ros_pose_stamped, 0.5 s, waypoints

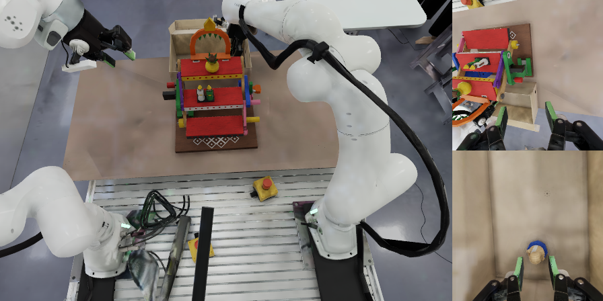R 661 -97 70, -11 26 -96, 99 1 -11, 42. L 382 239 369, 14 -34 -93, 1 94 -34, 59. Camera -193 -21 939, 43 -2 -90, -7 -100 -1
right_pose: {position: {x: 0.6606, y: -0.0974, z: 0.0701}, orientation: {x: -0.700, y: -0.700, z: -0.053, w: 0.130}}
right_gripper: {position: 0.0421}
left_pose: {position: {x: 0.3821, y: 0.2385, z: 0.3692}, orientation: {x: -0.007, y: 0.982, z: -0.175, w: 0.071}}
left_gripper: {position: 0.0593}

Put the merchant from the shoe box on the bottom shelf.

right_pose: {position: {x: 0.6584, y: -0.0936, z: 0.0559}, orientation: {x: -0.704, y: -0.696, z: -0.049, w: 0.130}}
right_gripper: {position: 0.0416}
left_pose: {position: {x: 0.3820, y: 0.2383, z: 0.3691}, orientation: {x: -0.007, y: 0.982, z: -0.174, w: 0.072}}
left_gripper: {position: 0.0591}
